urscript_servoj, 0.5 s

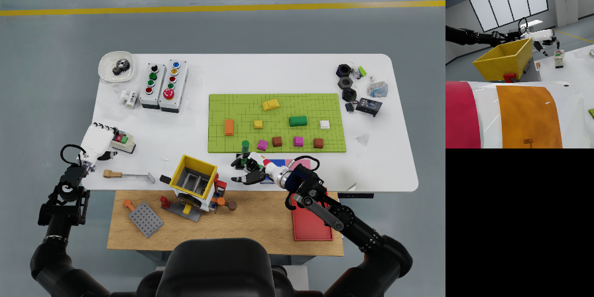R joints 38 -32 48 107 -42 0 -44, 391 -38 213, -3 100 -9, 96 0 -29, 43, tips -72 105 182, -80 175 201, -69 120 145, -87 120 134, -108 124 127. L joints -32 38 -49 -48 126 19 -19, 536 368 90, 28 -37 -88, 93 -10 34, 56, tips -1 130 174, 2 206 183, 17 144 132, 32 153 122, 53 161 116. Camera 19 -29 1207, 41 2 -91, 2 -100 -2
servoj([0.6573, -0.5570, 0.8296, 1.8674, -0.7382, 0.0019, -0.7612]) # right
rq_move(139) # right
set_thumb([-0.072, 0.105, 0.182]) # right
set_index([-0.080, 0.175, 0.201]) # right
set_middle([-0.069, 0.120, 0.145]) # right
set_ring([-0.087, 0.120, 0.134]) # right
set_little([-0.108, 0.124, 0.127]) # right
servoj([-0.5583, 0.6561, -0.8587, -0.8390, 2.2066, 0.3279, -0.3237]) # left
rq_move(103) # left
set_thumb([-0.001, 0.130, 0.174]) # left
set_index([0.002, 0.206, 0.183]) # left
set_middle([0.017, 0.144, 0.132]) # left
set_ring([0.032, 0.153, 0.122]) # left
set_little([0.053, 0.161, 0.116]) # left

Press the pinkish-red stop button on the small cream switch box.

servoj([0.7475, -0.6175, 0.6972, 1.9022, -0.6200, -0.1104, -0.7409]) # right
rq_move(147) # right
rq_move(109) # left
set_index([0.002, 0.207, 0.183]) # left
